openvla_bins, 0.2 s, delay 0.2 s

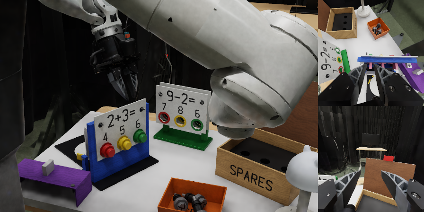R 256 -47 995, 41 -24 88, 91 13 -39, 53. L -81 -30 1052, 31 95 8, -72 29 -63, 19. Camera 611, 0 -91 -42

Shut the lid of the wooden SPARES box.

142 121 127 134 141 134 188 128 128 128 128 128 128 61
